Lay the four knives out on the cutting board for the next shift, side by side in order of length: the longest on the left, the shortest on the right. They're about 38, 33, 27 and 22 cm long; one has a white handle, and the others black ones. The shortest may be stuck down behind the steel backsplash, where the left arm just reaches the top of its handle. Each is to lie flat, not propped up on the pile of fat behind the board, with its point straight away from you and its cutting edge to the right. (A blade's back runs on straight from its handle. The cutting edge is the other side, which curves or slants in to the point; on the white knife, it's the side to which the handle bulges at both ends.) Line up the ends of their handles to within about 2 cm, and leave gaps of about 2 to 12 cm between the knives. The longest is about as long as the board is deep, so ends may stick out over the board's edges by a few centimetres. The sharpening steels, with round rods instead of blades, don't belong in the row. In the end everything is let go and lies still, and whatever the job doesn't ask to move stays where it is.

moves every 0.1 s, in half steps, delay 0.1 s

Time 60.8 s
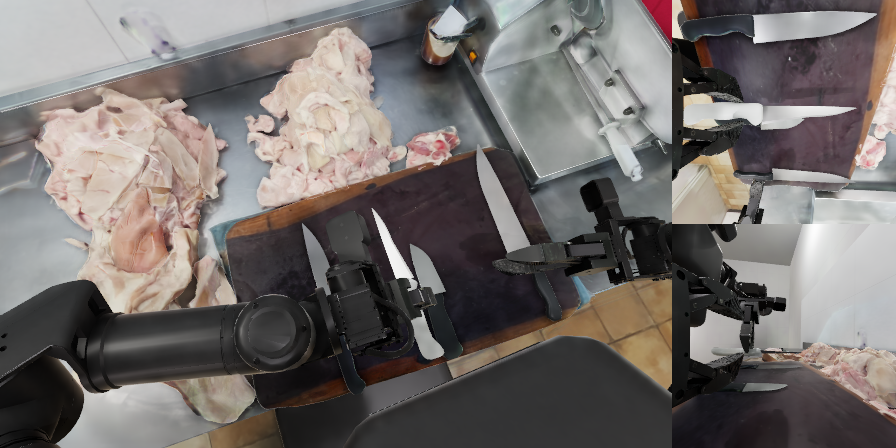C571 R564661291401499490499600502055e646616240 L533676274535593513588463528030e426610245

L471526479489502536490
L476522483487502536490
L477522485487500536490
L485524494492500529490e553466553
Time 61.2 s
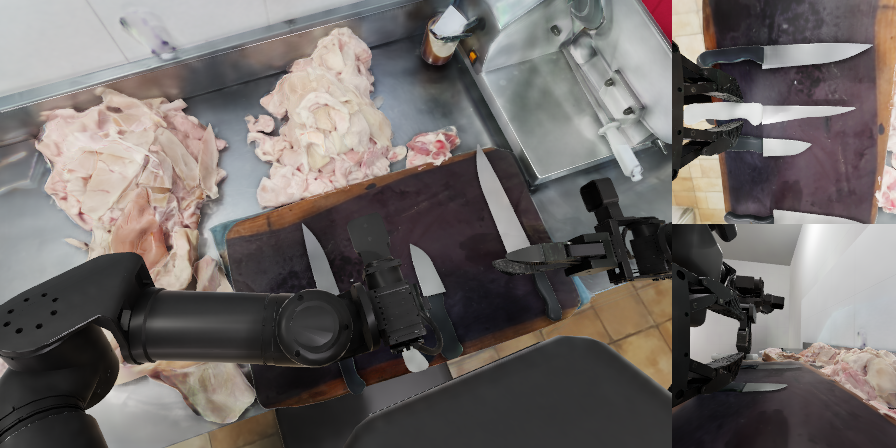C571 R564661291401499490499600502055e646616240 L527681269510599504595490529030e435609254

L489528495493500523490e547460547
L488534507500500515490
L493542504500500506490
L493542502e510490509
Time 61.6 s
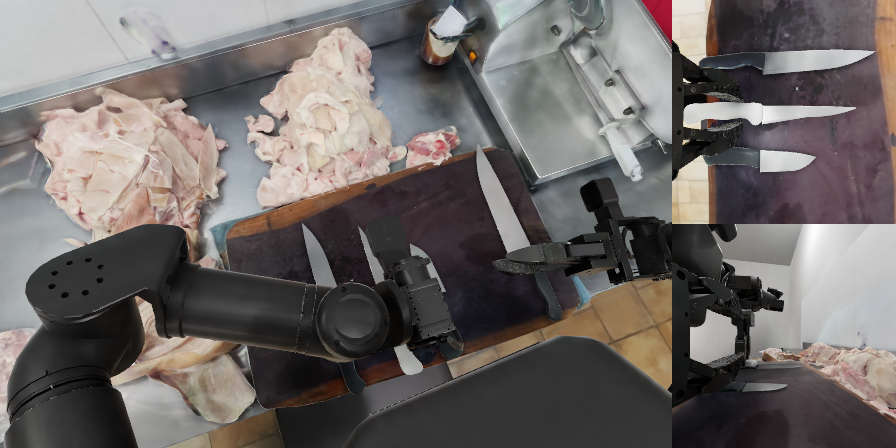C571 R564661291401499490499600502055e646616240 L526686268500600501596499529030e442605260

L498536499e511484512
L494520507
L494512505
L495506503500500500514
